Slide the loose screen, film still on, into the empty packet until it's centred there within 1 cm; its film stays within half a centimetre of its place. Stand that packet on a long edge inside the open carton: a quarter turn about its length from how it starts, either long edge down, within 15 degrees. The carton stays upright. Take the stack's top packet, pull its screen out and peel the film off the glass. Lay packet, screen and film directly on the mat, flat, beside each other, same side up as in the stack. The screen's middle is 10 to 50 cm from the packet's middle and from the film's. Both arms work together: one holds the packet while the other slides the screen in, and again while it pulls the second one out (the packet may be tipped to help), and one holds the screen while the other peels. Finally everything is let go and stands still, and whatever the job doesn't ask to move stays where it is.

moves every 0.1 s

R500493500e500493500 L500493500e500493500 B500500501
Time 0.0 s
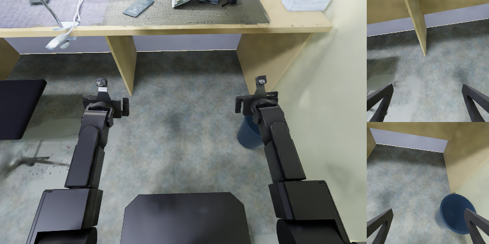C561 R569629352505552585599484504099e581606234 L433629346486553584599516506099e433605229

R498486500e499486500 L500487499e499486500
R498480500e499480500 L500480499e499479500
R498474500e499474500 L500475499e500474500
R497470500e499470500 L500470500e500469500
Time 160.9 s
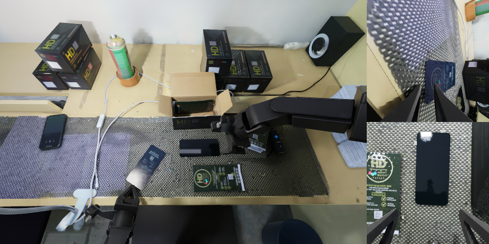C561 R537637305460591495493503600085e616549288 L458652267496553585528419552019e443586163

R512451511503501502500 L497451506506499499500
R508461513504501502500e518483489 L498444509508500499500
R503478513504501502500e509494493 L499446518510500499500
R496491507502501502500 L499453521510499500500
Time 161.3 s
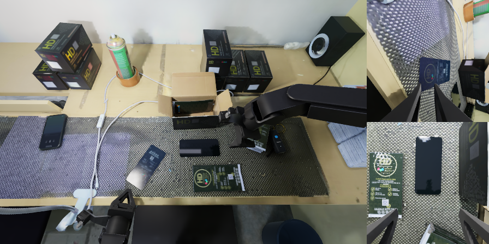C561 R540627307460591497494501600085e621544285 L457644264496555583528421554019e443581158

R497494503 L499457520510499500500
R497493505 L499462516509499500500
R497493505 L500465515508500499500
R497494505 L500466516508500499500
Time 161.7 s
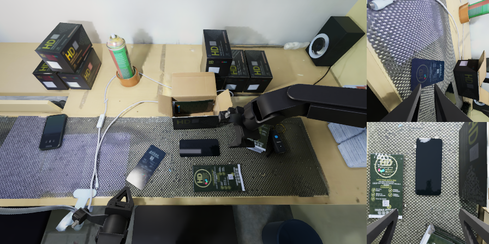C561 R539626307459591497493500600085e621544285 L457639265496555583528420554019e443580157

R498496503 L499465516509499500500
R499497503 L499466515509499500500
R500498502 L499467514508499500500
R500499502 L499470515508499500500
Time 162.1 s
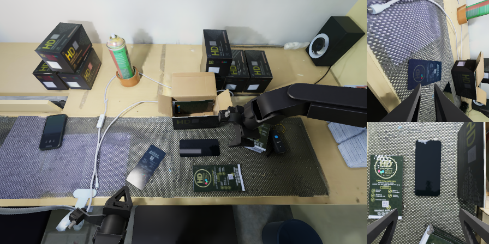C561 R539626308458591497493500600085e621544285 L457636265496555583528420554019e443579156

L500472516509500500500
L500474515509500499500
L500475514508499499500
L499476514508499500500
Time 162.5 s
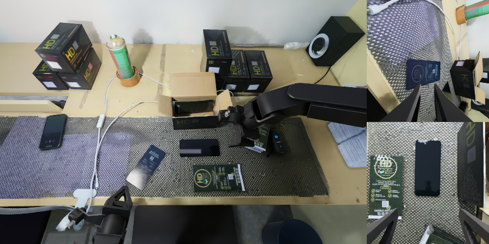C561 R539626308458591497493500600085e621544285 L457635266496554584528420553019e443579156

L499475514508499500500
L500482511506500500500
L500489507504500500500
L500494504
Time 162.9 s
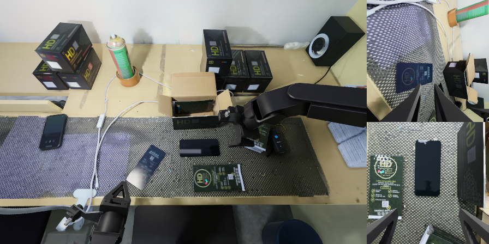C561 R539626308458591497493500600085e621544285 L457631268496550587528417549019e443579156

L500496503
L500498502
hold
hold
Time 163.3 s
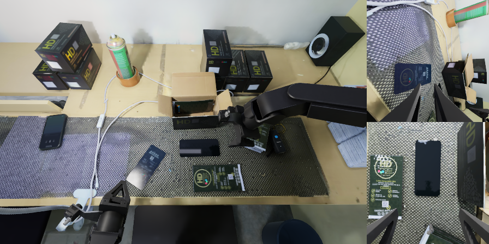C561 R539626308458591497493500600085e621544285 L457630268496549587528417548019e443579156

hold
hold
hold
hold
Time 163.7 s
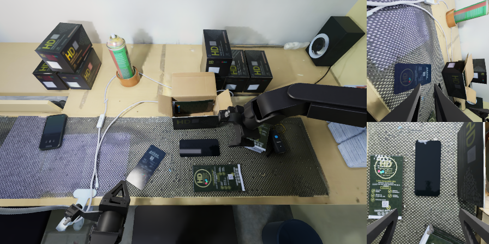C561 R539626308458591497493500600085e621544285 L457630268496549587528417548019e443579156

hold
hold
hold
hold
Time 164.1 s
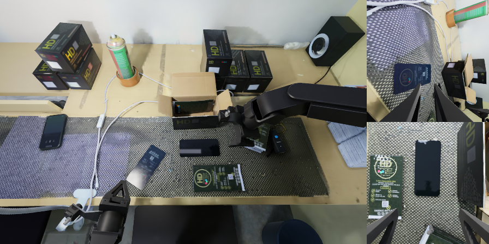C561 R539626308458591497493500600085e621544285 L457630268496549587528417548019e443579156

hold
hold
hold
hold
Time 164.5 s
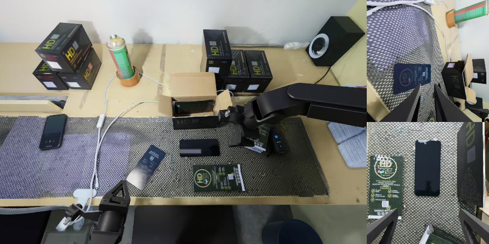C561 R539626308458591497493500600085e621544285 L457630268496549587528417548019e443579156

done
